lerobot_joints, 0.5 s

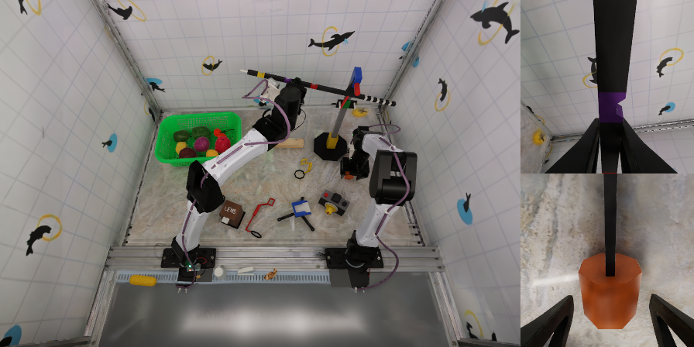R joints -6 110 73 -56 -1 2, 330 -341 25, -4 1 -100, -16 -99 0, 60. L joints -49 124 123 -1 -34 -80, 490 -96 387, 97 -24 -3, -2 -19 98, 14. Camera -177 1 945, 50 4 -87, 1 -100 -4
{"right_j1.pos": -6.2, "right_j2.pos": 110.0, "right_j3.pos": 73.3, "right_j4.pos": -55.9, "right_j5.pos": -0.8, "right_j6.pos": 2.4, "right_grip.pos": 63, "left_j1.pos": -48.6, "left_j2.pos": 124.3, "left_j3.pos": 123.4, "left_j4.pos": -1.4, "left_j5.pos": -33.7, "left_j6.pos": -80.2, "left_grip.pos": 14}

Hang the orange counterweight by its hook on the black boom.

{"right_j1.pos": -6.3, "right_j2.pos": 110.4, "right_j3.pos": 72.7, "right_j4.pos": -52.3, "right_j5.pos": -1.1, "right_j6.pos": 2.3, "right_grip.pos": 62, "left_j1.pos": -48.6, "left_j2.pos": 124.3, "left_j3.pos": 123.4, "left_j4.pos": -1.5, "left_j5.pos": -33.7, "left_j6.pos": -80.3, "left_grip.pos": 0}
